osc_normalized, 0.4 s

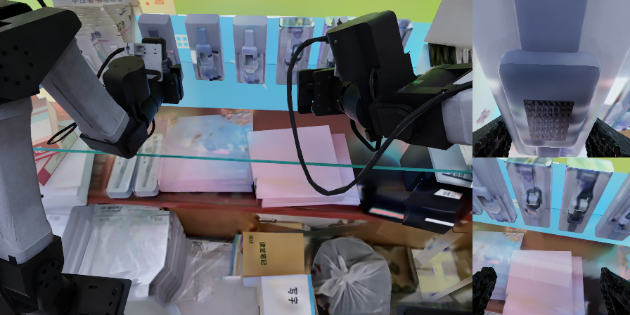R 356 -102 140, 81 14 -57, 17 -99 1, 93. L 475 233 59, 98 -3 -21, -3 -100 -1, 59. Camera -81 -4 539, 56 10 -82, 10 -99 -5

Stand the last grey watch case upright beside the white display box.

[-0.001, 0.002, 0.002, 0.007, -0.007, -0.004, -1.00, 0.001, -0.003, 0.001, -0.003, -0.006, 0.000, 0.13]
